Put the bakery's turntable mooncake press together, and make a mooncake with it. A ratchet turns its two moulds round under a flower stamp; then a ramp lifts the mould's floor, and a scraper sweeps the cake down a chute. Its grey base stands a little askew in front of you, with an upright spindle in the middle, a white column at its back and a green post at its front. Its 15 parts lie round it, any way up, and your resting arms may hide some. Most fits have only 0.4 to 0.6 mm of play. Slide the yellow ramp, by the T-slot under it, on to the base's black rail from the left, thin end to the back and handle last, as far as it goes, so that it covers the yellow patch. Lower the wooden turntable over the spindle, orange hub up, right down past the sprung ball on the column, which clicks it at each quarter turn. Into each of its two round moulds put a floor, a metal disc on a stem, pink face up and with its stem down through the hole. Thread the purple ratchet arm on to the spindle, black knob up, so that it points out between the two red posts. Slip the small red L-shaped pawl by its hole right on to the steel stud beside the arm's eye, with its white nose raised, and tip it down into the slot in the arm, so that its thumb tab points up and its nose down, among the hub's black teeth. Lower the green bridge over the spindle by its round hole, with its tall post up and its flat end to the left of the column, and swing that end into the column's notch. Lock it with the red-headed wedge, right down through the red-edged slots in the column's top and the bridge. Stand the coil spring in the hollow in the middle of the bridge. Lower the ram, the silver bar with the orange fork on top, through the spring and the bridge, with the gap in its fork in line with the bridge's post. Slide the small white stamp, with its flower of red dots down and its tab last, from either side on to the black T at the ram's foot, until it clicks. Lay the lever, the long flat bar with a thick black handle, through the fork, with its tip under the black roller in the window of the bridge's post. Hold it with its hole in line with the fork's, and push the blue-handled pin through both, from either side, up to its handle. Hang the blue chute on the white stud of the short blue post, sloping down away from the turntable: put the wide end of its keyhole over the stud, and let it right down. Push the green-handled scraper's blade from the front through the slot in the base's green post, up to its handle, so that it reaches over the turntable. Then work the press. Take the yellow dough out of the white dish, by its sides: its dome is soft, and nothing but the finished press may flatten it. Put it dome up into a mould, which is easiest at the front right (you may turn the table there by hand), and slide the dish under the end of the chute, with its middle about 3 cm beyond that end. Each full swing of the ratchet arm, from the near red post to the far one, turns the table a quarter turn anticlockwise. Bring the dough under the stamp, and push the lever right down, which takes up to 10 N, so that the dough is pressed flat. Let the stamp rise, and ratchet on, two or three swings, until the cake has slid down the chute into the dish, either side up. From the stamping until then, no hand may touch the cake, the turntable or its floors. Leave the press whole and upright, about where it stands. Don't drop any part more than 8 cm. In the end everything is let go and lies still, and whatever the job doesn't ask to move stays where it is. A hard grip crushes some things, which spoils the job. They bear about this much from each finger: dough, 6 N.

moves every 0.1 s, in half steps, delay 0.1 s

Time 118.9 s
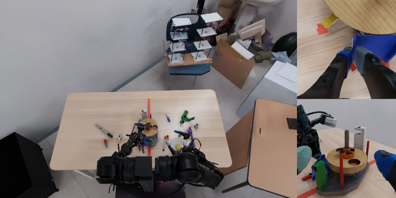C559 R525757345420488559559501580084e569724279 L480790347509596527597498474002e442740292

L500502498
hold
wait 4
L500502498500502500515
L500502498500502500515
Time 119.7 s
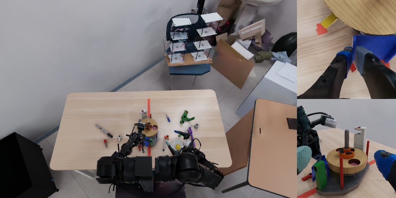C559 R525757345420488559559501580084e569724279 L480791347510596527596497474004e442740292

L500500498500500500510
hold
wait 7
R522518501490512493493 L496476492
R546536503483522489493 L493450484
